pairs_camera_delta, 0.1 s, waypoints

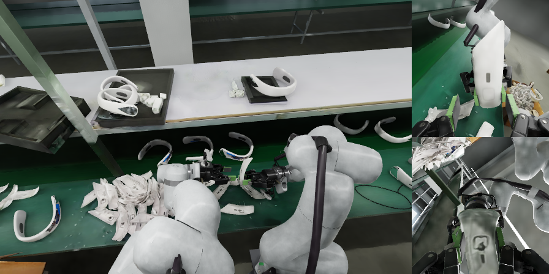R 179 210 929, -98 9 -20, 22 30 -93, 44. L 126 175 918, 98 3 20, 18 40 -90, 68. Camera 1073, -3 -64 -76

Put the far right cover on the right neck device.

R: position x=-1 y=-3 z=+4 rotation rx=+1.2 ry=+0.5 rz=+1.8 grip=-40 | L: position x=-4 y=-3 z=-11 rotation rx=+1.4 ry=+3.2 rz=-1.1 grip=+1
